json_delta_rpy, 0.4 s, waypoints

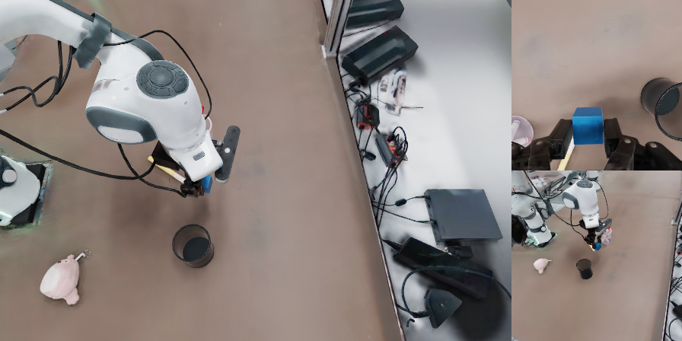R 543 -58 146, 1 2 -100, -25 -97 -3, 35. Camera 648 -402 863, 3 45 -89, 100 -7 0

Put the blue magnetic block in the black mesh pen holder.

{"arm": {"position": {"x": -33.2, "y": -123.5, "z": 3.1}, "rotation": {"roll": -1.5, "pitch": 0.8, "yaw": -0.4}, "grip": 0.00}}
